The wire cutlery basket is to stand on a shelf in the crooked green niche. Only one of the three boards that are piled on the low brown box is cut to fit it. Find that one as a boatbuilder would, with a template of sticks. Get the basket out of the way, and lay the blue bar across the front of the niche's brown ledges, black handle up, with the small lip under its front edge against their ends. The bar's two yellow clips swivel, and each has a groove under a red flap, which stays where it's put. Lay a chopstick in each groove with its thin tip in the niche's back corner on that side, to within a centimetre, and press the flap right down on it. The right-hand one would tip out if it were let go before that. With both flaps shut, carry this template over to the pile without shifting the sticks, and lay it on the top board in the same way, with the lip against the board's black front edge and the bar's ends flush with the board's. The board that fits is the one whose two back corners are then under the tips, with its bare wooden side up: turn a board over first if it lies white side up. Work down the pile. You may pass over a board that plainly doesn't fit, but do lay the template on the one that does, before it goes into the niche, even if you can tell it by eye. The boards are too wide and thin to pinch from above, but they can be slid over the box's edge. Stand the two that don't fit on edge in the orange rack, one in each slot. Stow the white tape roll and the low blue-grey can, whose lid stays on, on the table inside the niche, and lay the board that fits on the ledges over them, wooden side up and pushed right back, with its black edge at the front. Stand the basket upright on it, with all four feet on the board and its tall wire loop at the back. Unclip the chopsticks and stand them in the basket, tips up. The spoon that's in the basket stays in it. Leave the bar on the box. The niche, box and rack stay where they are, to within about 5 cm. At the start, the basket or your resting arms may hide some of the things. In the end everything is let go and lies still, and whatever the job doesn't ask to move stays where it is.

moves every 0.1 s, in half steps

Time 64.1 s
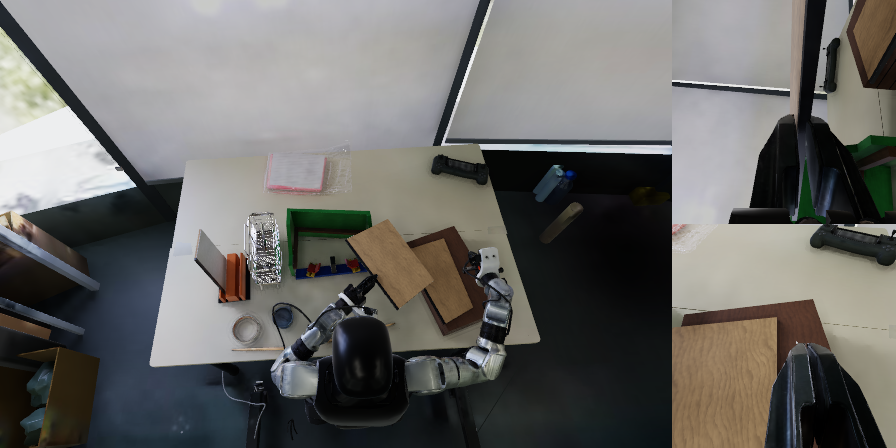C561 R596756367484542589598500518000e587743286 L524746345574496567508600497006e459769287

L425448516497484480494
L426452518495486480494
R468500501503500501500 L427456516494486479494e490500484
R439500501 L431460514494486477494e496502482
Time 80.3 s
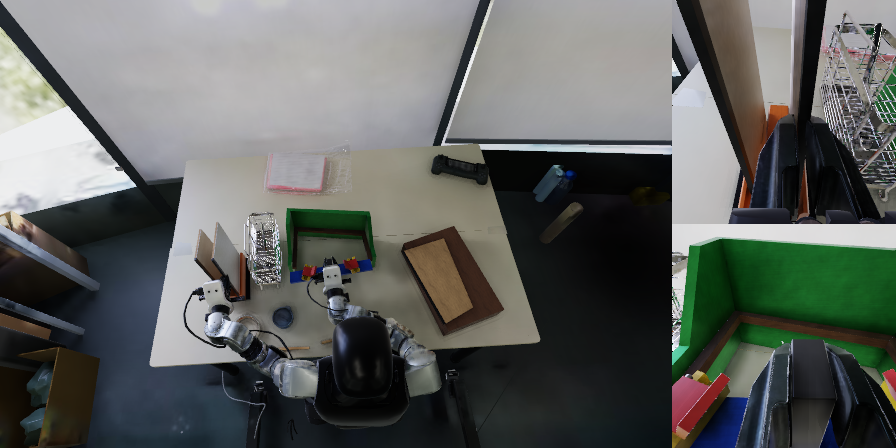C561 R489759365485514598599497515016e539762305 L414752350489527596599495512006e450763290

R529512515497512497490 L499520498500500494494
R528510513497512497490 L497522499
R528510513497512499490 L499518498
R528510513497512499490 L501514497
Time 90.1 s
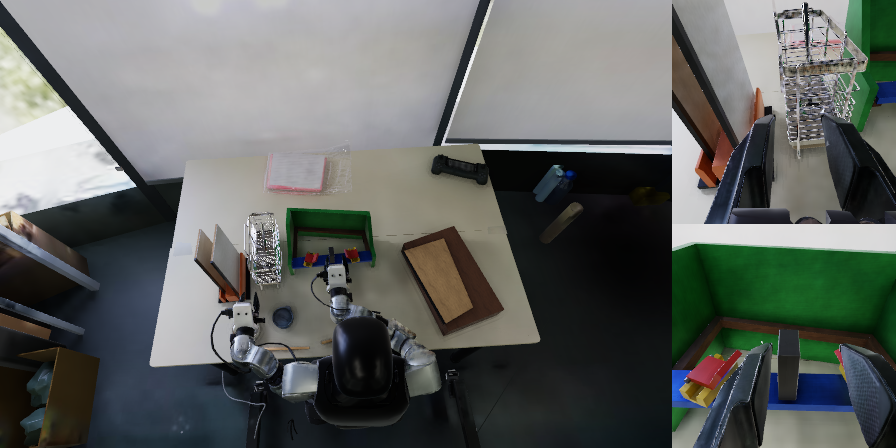C561 R495758366492512599599495509039e541762305 L433756338495521598600507503029e465772275

R524528491503492456493
R527532497505492454493
R525530499505492456494
R522526501505494460500
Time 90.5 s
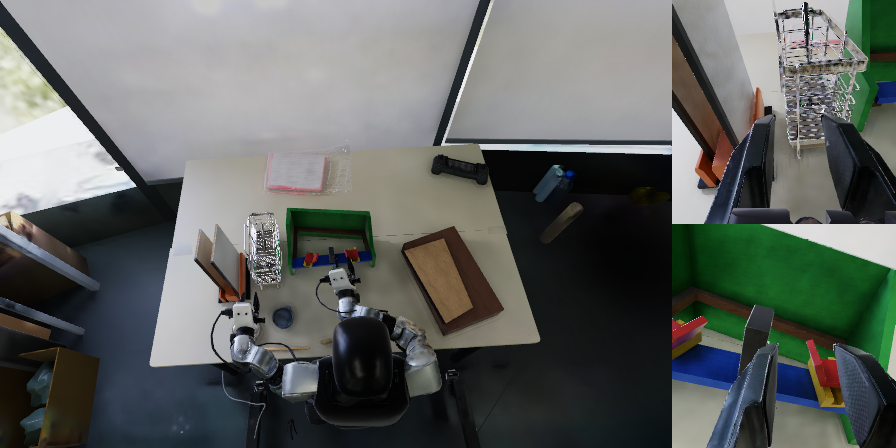C561 R500762367491510599595471511031e547761307 L433756338495521598600507503029e465772275

R519522500503494467500
R512520498501496478500
R510518499500498481500
R511518500500498481500
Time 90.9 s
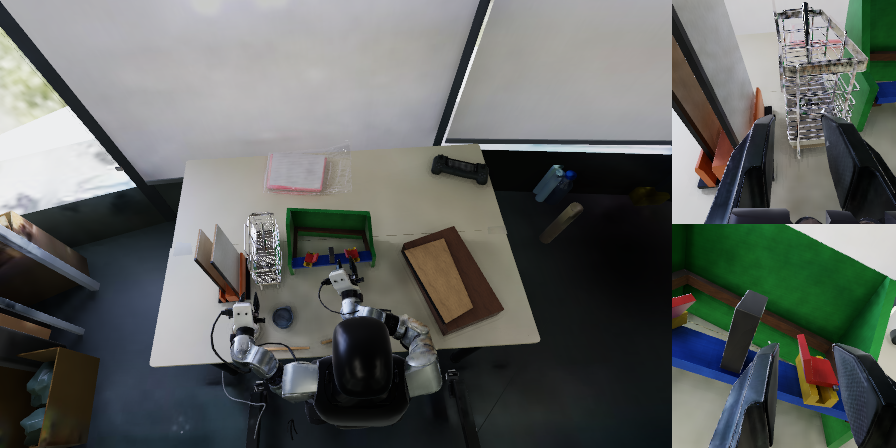C561 R502763367490508599591460513031e550760308 L433756338495521598600507503029e465772275

R516520503500498477500
R518520502502498476500
R517518500501498478500e511504494
R510516499499500485500e506506492
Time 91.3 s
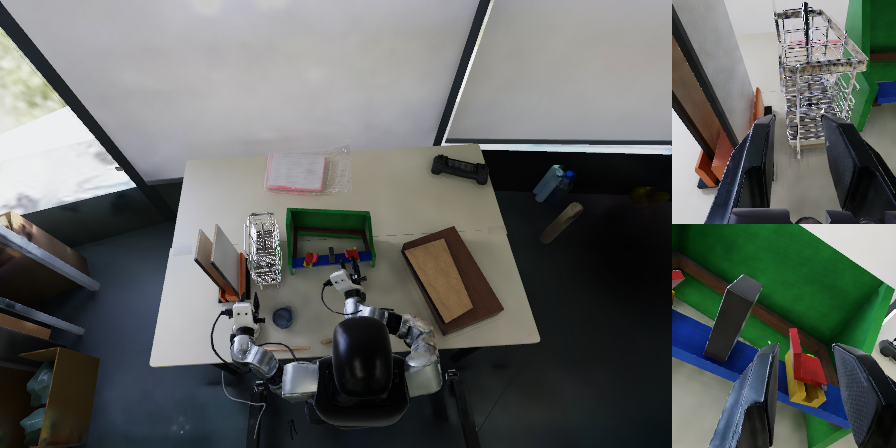C561 R504764368488507599586451513031e552759308 L433756338495521598600507503029e465772275

R510516499499502490500
R508514499497502492500
R508516499496502495500
R508516497496502495500
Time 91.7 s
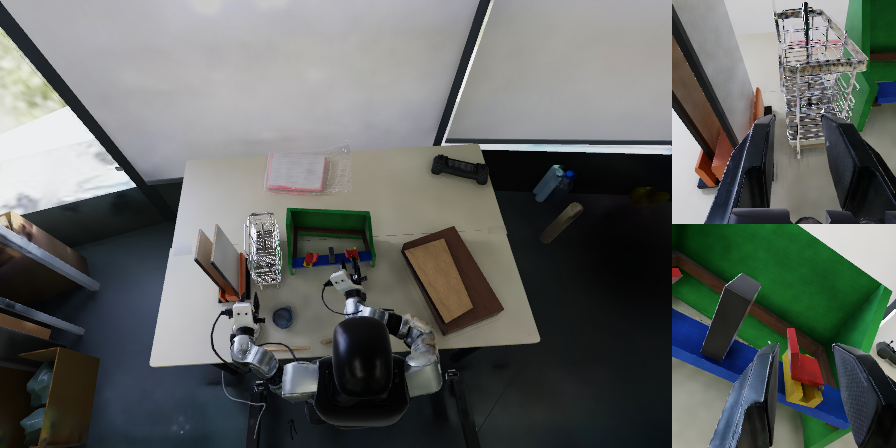C561 R504764368488506599585450513031e552760308 L433756338495521598600507503029e465772275

R508516497496502495500
R508516497496502495500
R508516497496502495500
R508516497496502495500
R508516497496502495500
R504514499496502495500
R504510499
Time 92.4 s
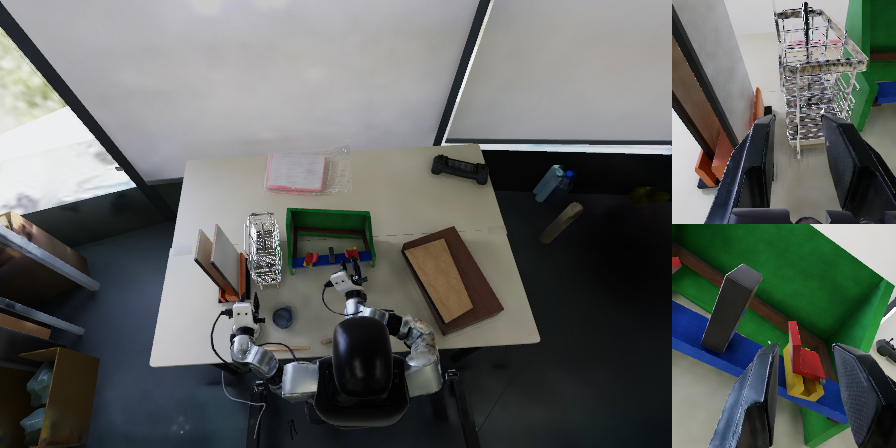C561 R504765367489507599585449513031e552760307 L433756338495521598600507503029e465772275

R504506501
hold
hold
R498510513501498502500
R496518525503496503500
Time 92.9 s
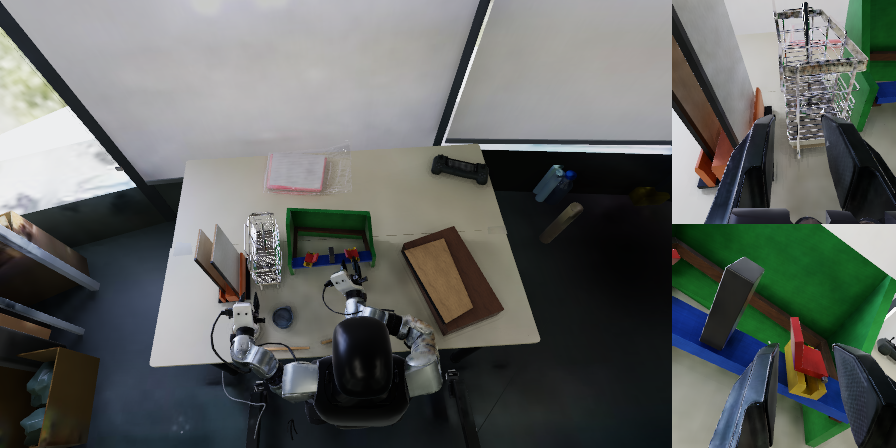C561 R504767369489508599585449514031e552760307 L433756338495521598600507504029e465772275

R498516535505496502500
R496510537
R496506536
R496504536
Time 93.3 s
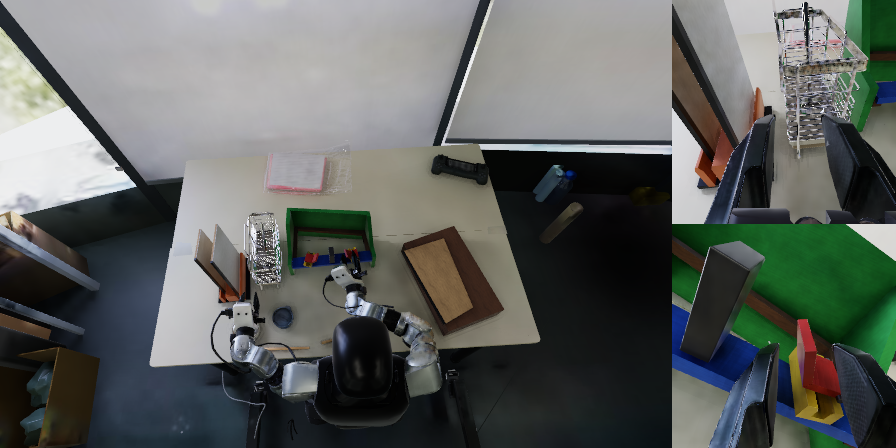C561 R504769375487506599585449514031e551759309 L433756338495521598600507504029e465772275

R498500524501502502469
R501498515501502502469
R500498506501500502485
R499504503498500501494
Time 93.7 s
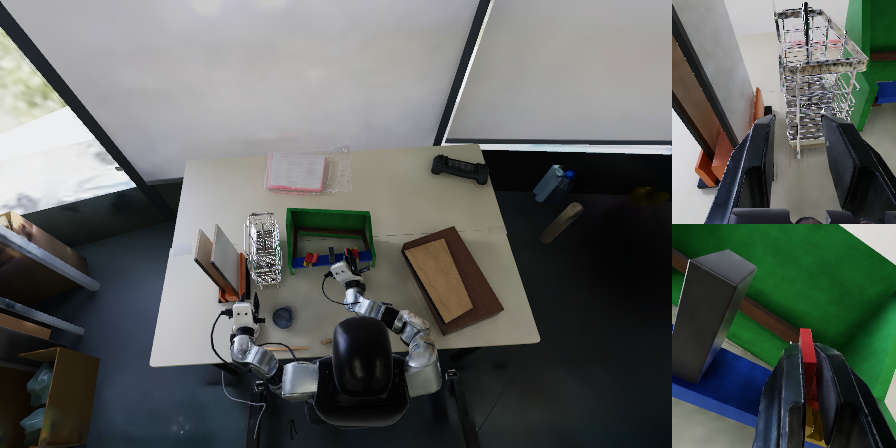C561 R504768377488505599585450512007e550759310 L433756338495521598600507504029e465772275

R501502502497500499494
R501504502499500498494
R501500502495500515494
R503494503494500532494
R508490504491500546494
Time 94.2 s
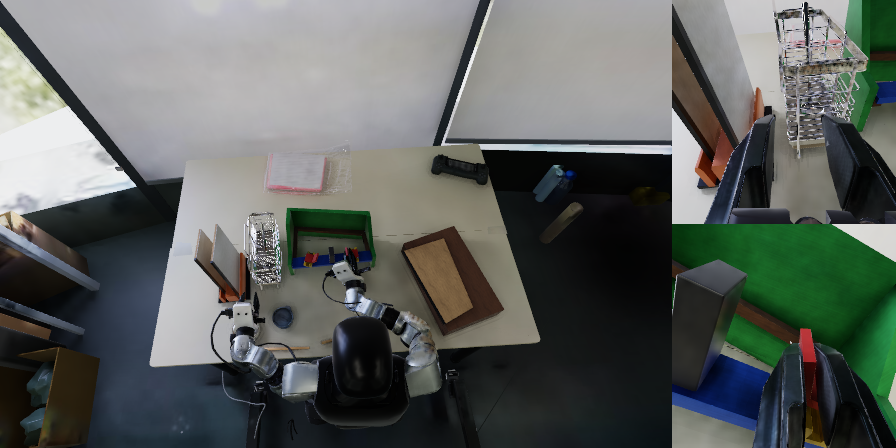C561 R504768377488505599590459512007e550759309 L433756338495521598600507504029e465772275

R508488504492500548494
R505488502492500548494
R505488502492502548494
R510490503492502548494
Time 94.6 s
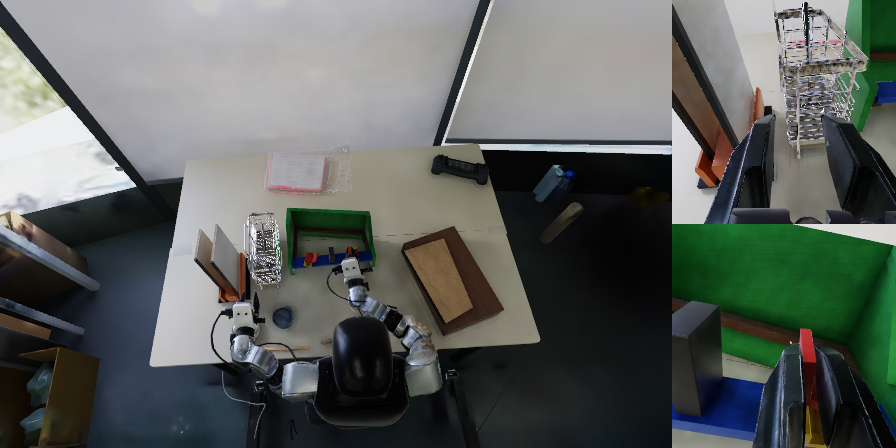C561 R506766377488505599598486513007e551761306 L433756338495521598600507504029e465772275

R510490503492502550494
R510490503494502549494
R511490502494502549494
R511490502494500549494
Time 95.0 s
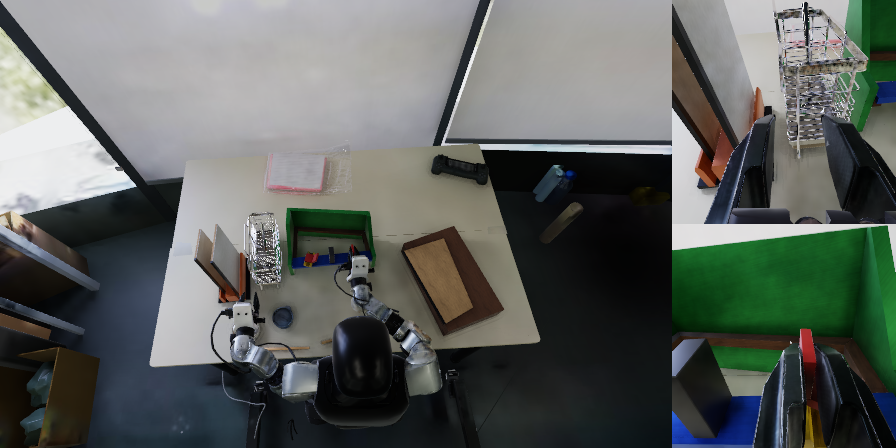C561 R508764377487505599598514512006e550764302 L433756338495521598600507504029e465772275

R512490504494500549494
R513492502494502549494e485516476
R513492502494502549494e482514474
R513492502496502548494
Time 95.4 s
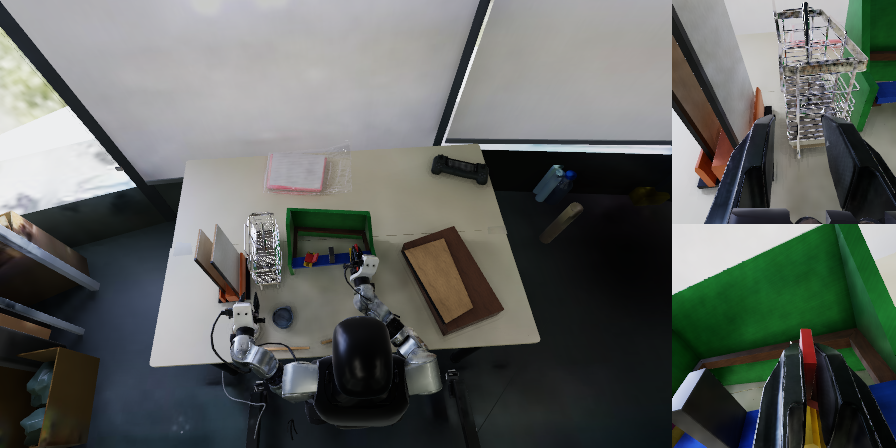C561 R510763378487505599590542510006e548766298 L433756338495521598600507504029e465772275

R513492502496502548494
R513494502497502550494
R513494502499502549494
R513494502499502549494
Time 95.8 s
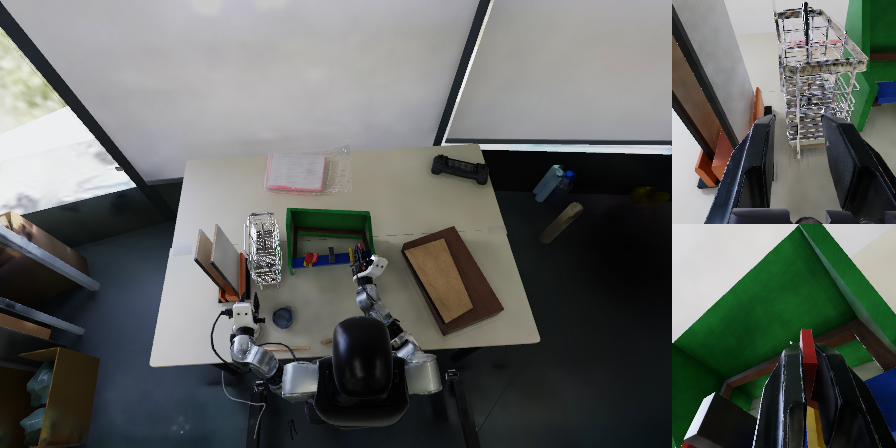C561 R512763378487504599575565507006e546768295 L433756338495521598600507504029e465772275

R513494502499502549494
R513496502499502549494
R513496502499502549495
R513498500500502549495
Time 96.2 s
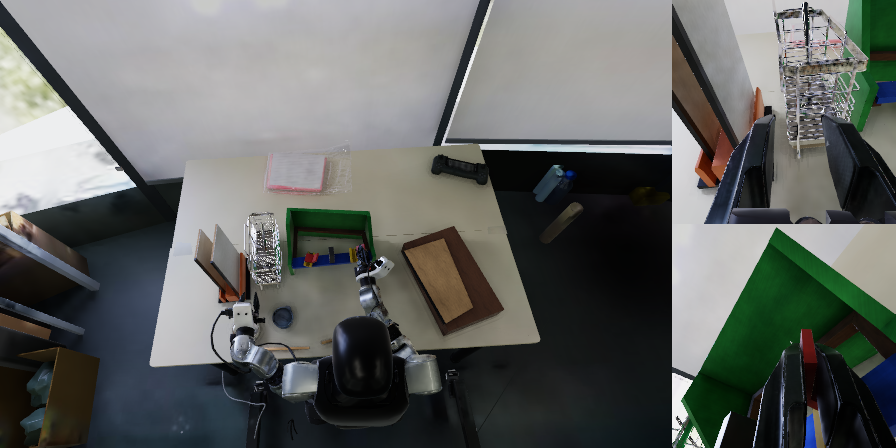C561 R515764378487503599554584505006e544769292 L433756338495521598600507504029e465772275

R515498499501502551495
R508494499501502533495
R504492501502500516495
R500492500502500506495
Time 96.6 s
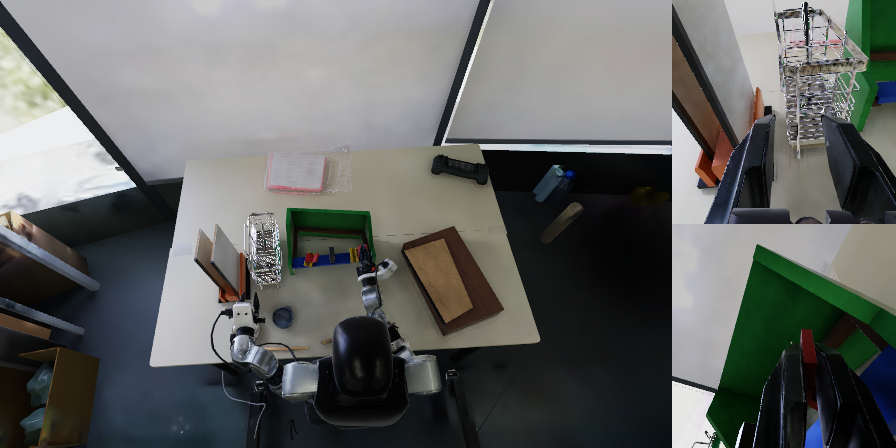C561 R516764378488501599540592504006e542769291 L433756338495521598600507504029e465772275

R499492498
R499492498
R499492498
R499492498
R499492498
R497492499
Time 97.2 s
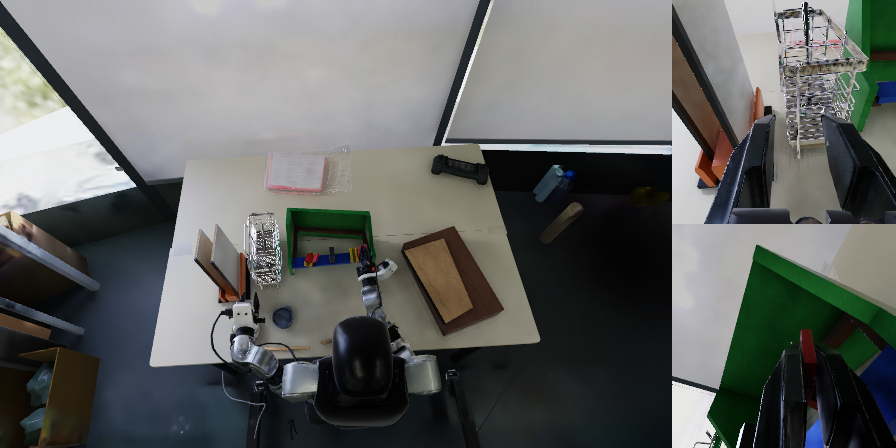C561 R516764378488501599539592503006e543769291 L433756338495521598600507504029e465772275

R498492501
R498492501
R498492501
R498492501
R498492501503500501517 L517488524504506505500
R498492501503500501517 L533474545506510511500
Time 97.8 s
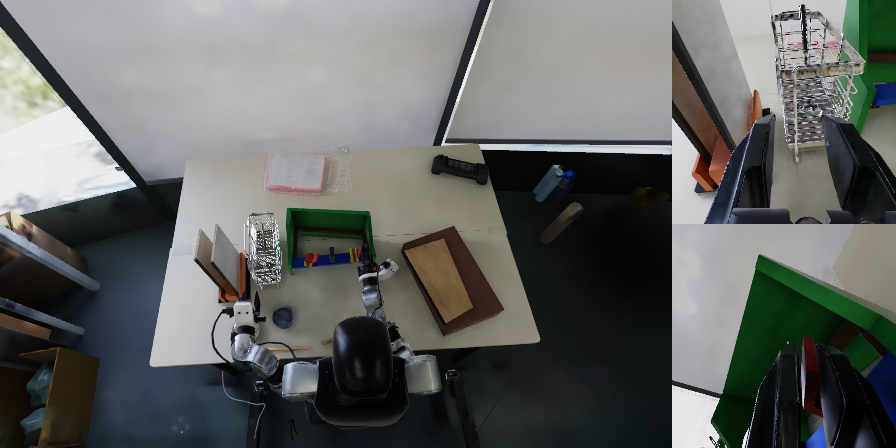C561 R517763378490500600537593504015e543769291 L435755340497520598600508502029e465772277

R491498499500496500512 L542464559507514514500
R489506498 L547466560505514515500
R489506498 L549470561505516515500
R489510498497496497500 L547476555503514514500
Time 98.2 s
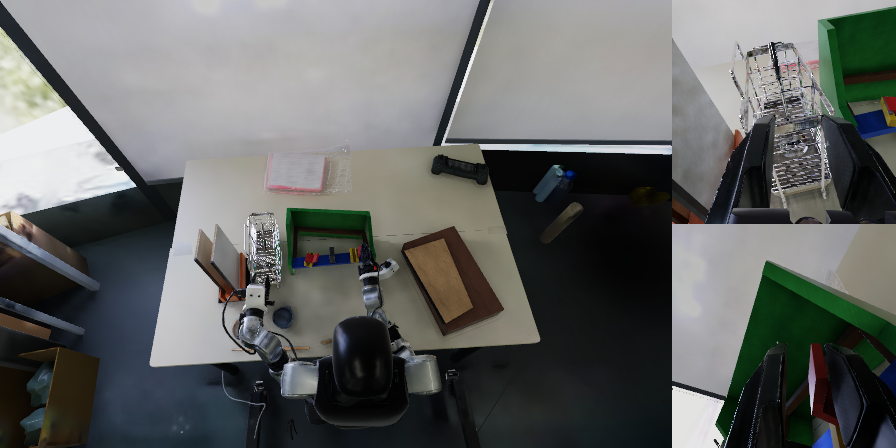C561 R518762378490498600537593505022e543769290 L443749351504516599598517493029e463771283

R493508479 L554490549504512516500
R498508458 L563504545505510520500
R498504458499494496500 L553506536506508517500
R498496465501490496500 L554516527506506517500
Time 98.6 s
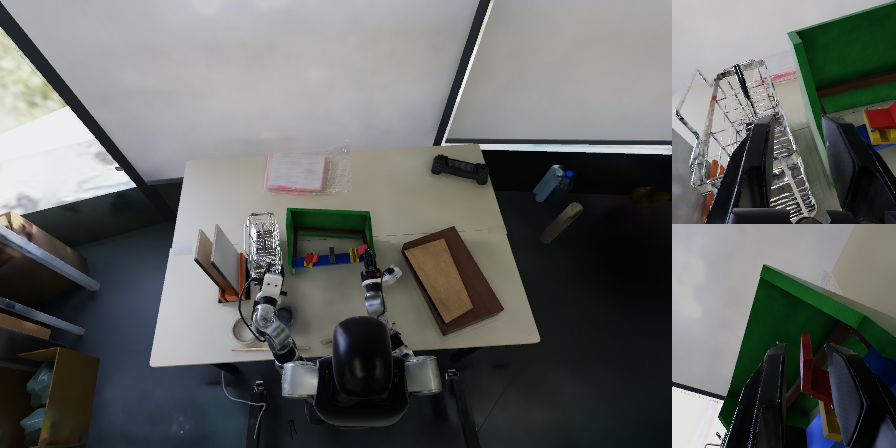C561 R520762373491499600536593504022e545770286 L453750358509515599596526488029e466771284

R503498467499488492500 L559526521507506519500
R503500467497488492500 L562528520507506519500
R509496478495482491493 L561528516507506521500
R517494489493478487493 L564534513507504519500
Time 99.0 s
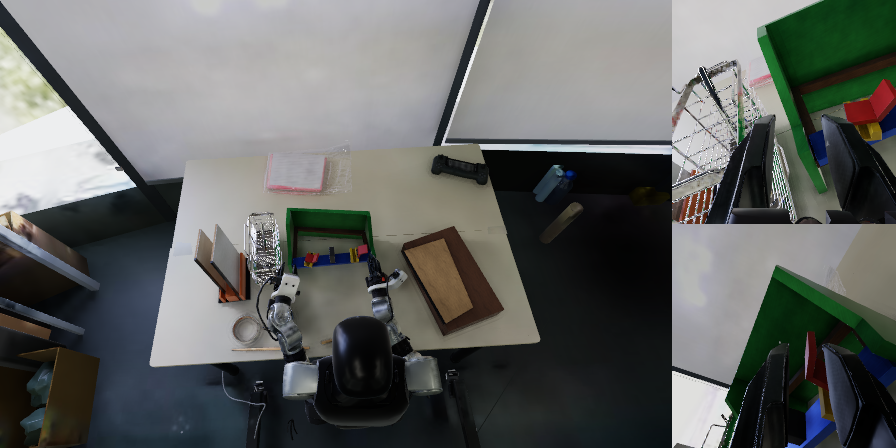C561 R523760368484499599541591508017e551770283 L462757360509514599592536486029e472773279

R511500496494482489500e540494500 L548522508507504513500e517502477
R513502495492482490500 L550520510507504514500
R508506497493488492495e525494499 L532510508506502511500e502500489
R518502496493484487495 L545522507506502511500
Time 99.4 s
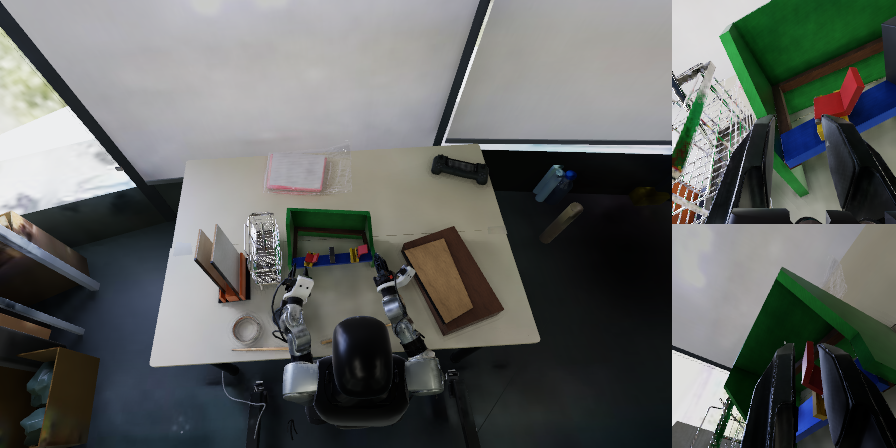C561 R526758368476501597546588511012e559769283 L469762361509513599589543486029e475773275

R512506498494488494500e525492499 L532512506505502507500e499500490
R520502497494484489500 L545524507506504511500
R512504498495488493500e526488501 L532510506505502509500e495500493
R522500496494486489500 L547524507506504511500
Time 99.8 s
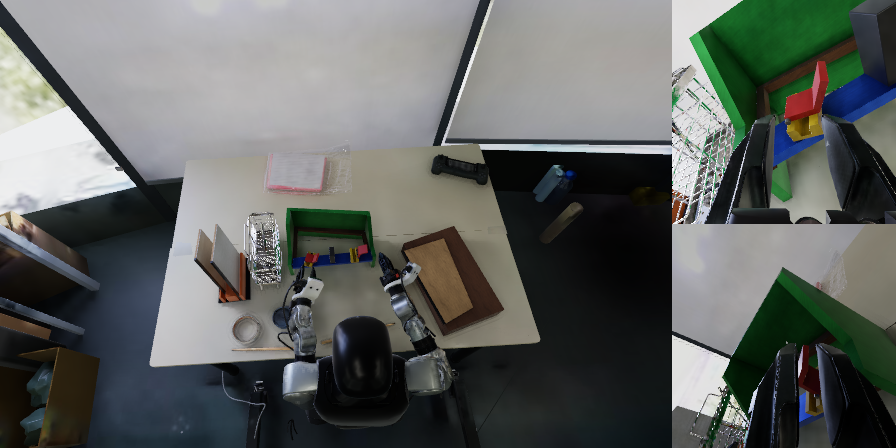C561 R529757368469504595549586513011e566766284 L475767362509512599586548486029e475773273

R535494496494478483500 L532512506505502507500
R552486496494470477500 L522508503
R556480497492466477489 L509494501
R561482497491466480489 L504492501
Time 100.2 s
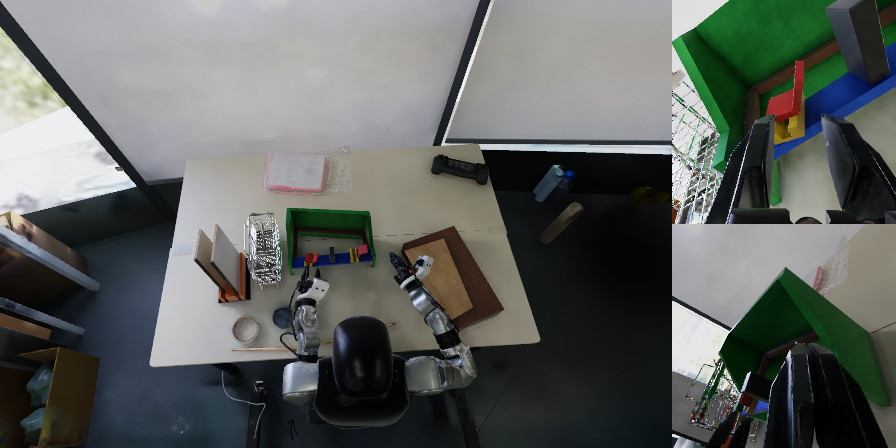C561 R537754367453511588558578521000e577757285 L477769363509512599585551486029e475773272

R542490500492478488500 L504492501
R542490498494482489500e516476509 L504492501
R542488500494482489500e511480513 L504492501
R551488499495482485500 L503492501
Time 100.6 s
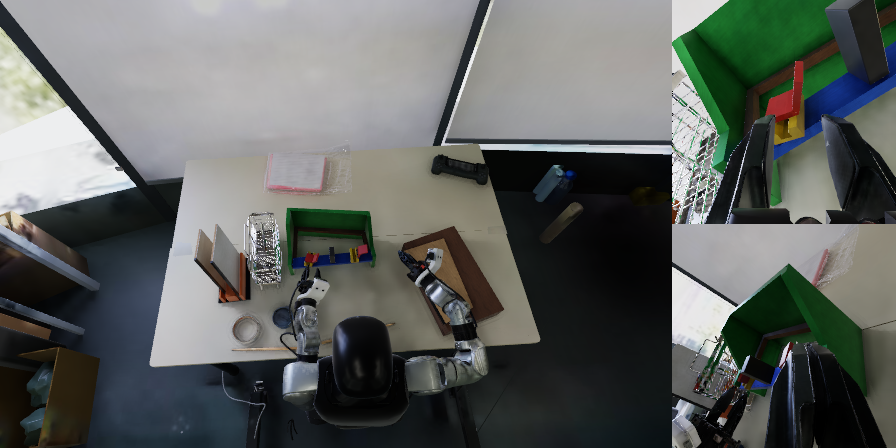C561 R543751367442517580561574528000e582751288 L478769363509512599585551486029e475773272

R538496499494490489500 L503492501
R532494499495492493500 L503492501
R530492500496492495500e500492513 L503492501
R534492501497492492500e499494515 L503494501
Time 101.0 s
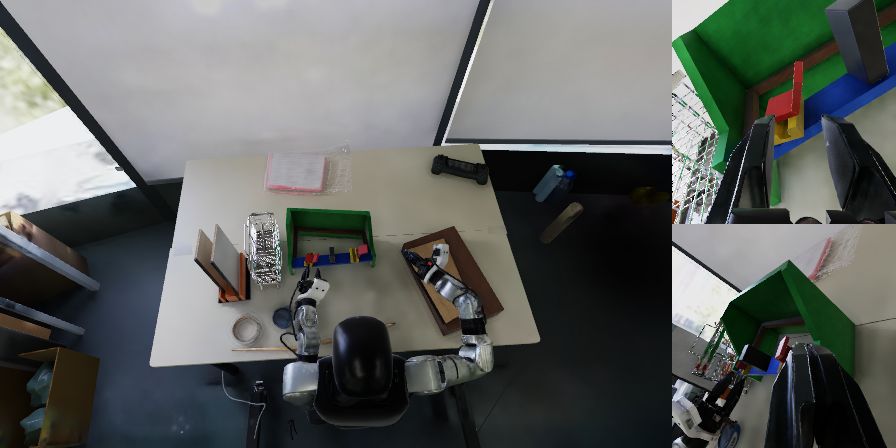C561 R546749366437520575562572533000e584747290 L478769363509512599585551486029e475773272

R533496499495494493500 L503494501
R533498499495496491500 L503494501
R532494499497496492500 L503494501
R530494500497496492500 L503494501
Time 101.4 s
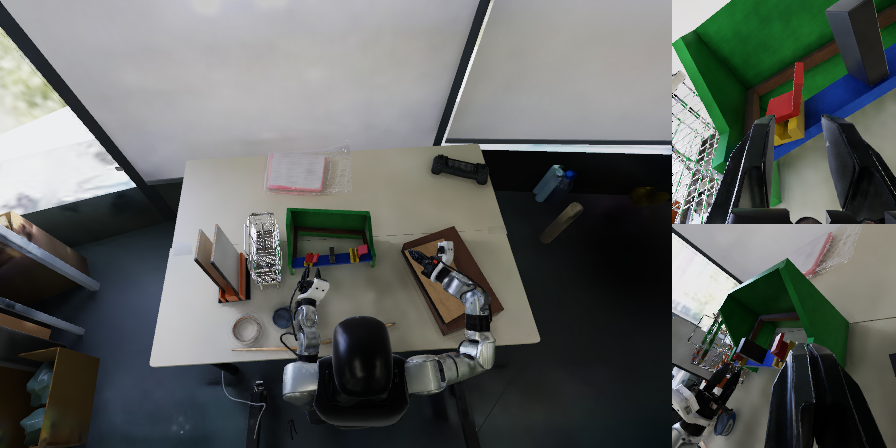C561 R549748366434523572563569535000e585745292 L478769363509512599585551486029e475773272

R525498499496498495500e498496511 L503494501
R519502500e495504510 L503494501
R517500500 L502496499
R517498500 L500496500
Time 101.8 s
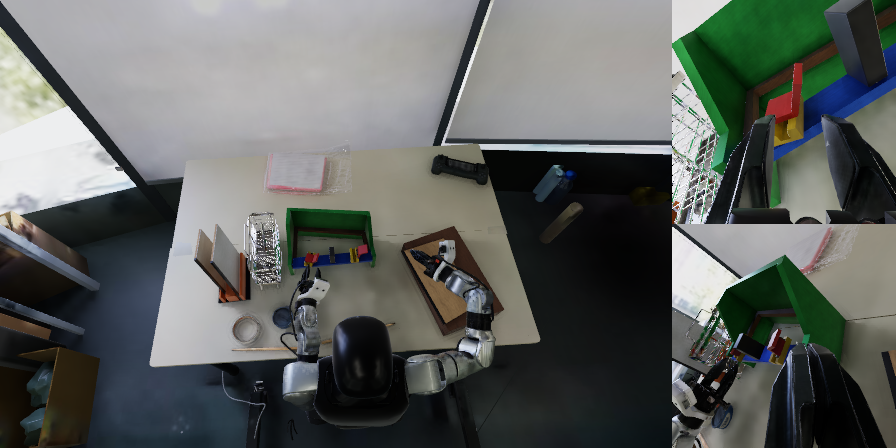C561 R550749366434525571564568536000e584745293 L478769363509512599585551486029e475773272

R513498502 L500494500
R513498502 L500496500
R513498502 L500496500
R513498500
R513498500
R513498500
R513498500
R513498500
R513498500
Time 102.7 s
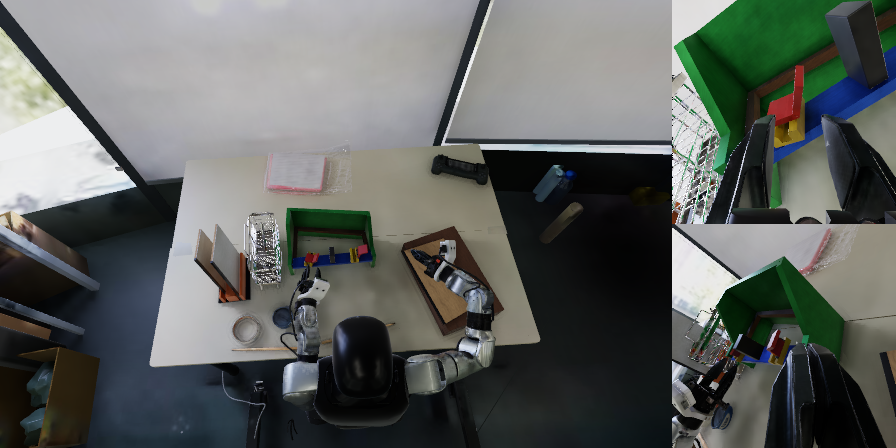C561 R551749366434525571564568535000e584745293 L478768363509511599585551486029e475773272

R511498500
R506498500
hold
hold
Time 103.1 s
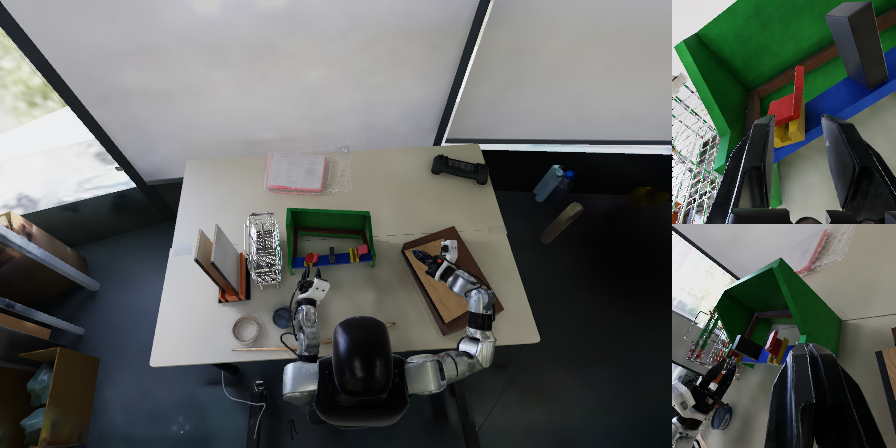C561 R552749366435526571564568534000e584745293 L478768363509511599585551486029e475773272

hold
hold
hold
hold
hold
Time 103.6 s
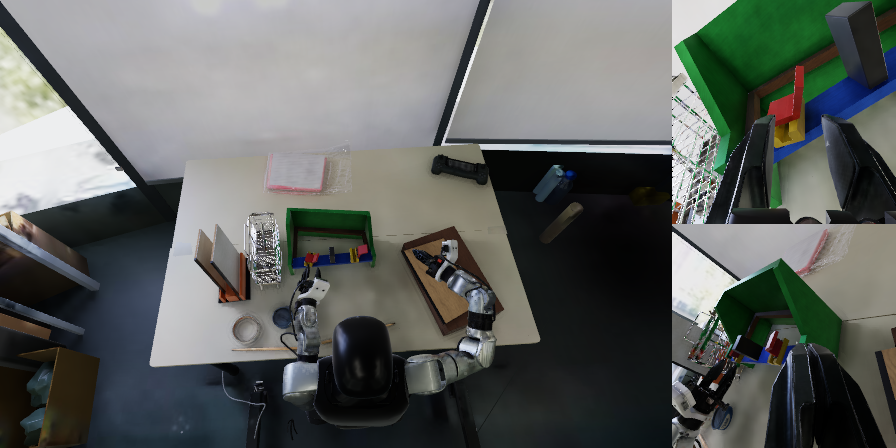C561 R552748366435526571564568534000e584745293 L478768363509511599585551486029e475773273

L504496516504502501500
L508494529506502500500
L507502538
L504510535502500499500
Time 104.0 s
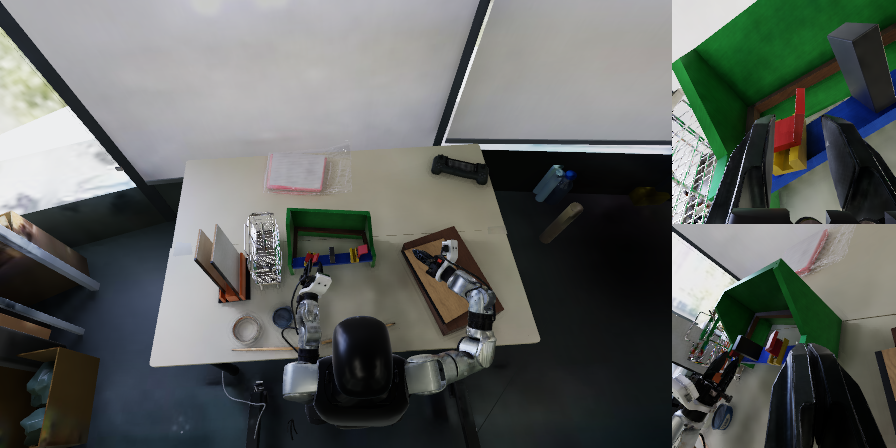C561 R552748366435526571564569534000e584745293 L480767368511507599585551487029e475773277

L502512535
L501514533
L499512522498500501470
L499508509498500501470
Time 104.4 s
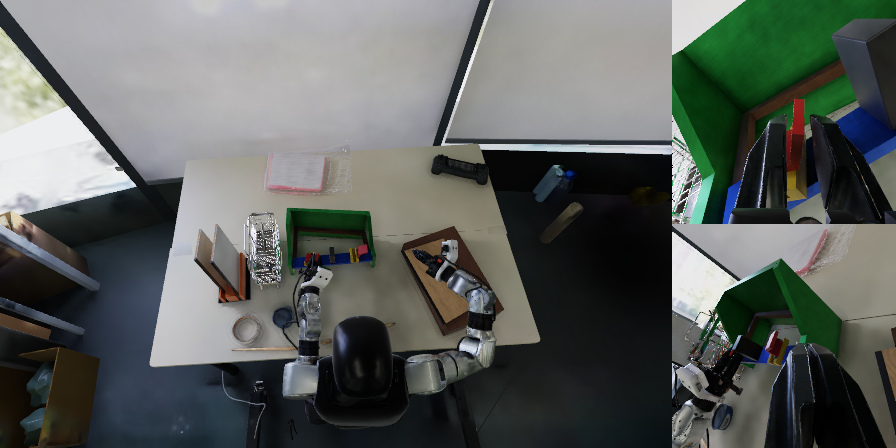C561 R552748366435526571564569534000e584745293 L480768373511507599585552487010e475772282

L499504503500500500485
L500508500496500499495
L500508500496500499494
L500508500496500499494
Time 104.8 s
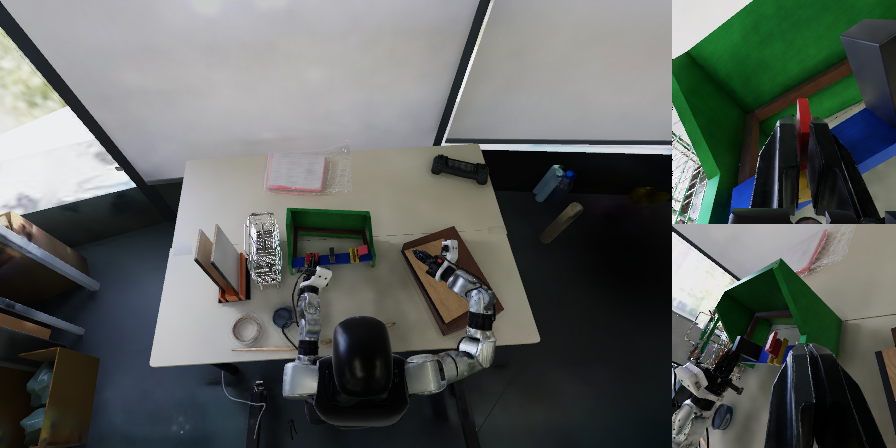C561 R552748366435526571564569534000e584745293 L480767373510506599585552488006e475772282

L496504501496496484494
Re500500500 L496504501496496484495e503500501
L494502502495492474494
Re500500500 L496504501494494483495e501500504
